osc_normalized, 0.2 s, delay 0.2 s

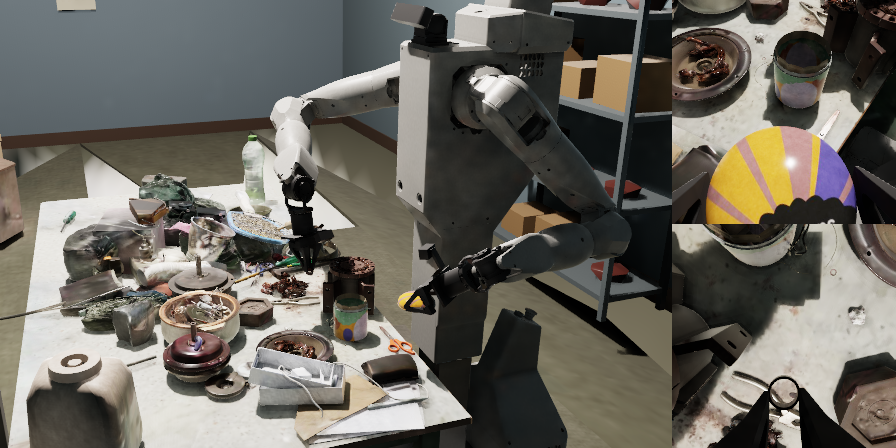R 428 8 146, -6 22 -97, 95 31 1, 19. L 260 311 162, 50 -65 -57, -79 -62 1, 87. Camera 967 1698 912, -32 -88 -34, -94 34 0

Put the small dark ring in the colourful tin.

[-0.069, 0.128, 0.003, -0.056, -0.023, 0.162, 0.72, 0.000, 0.000, 0.000, 0.000, 0.000, 0.000, -0.02]
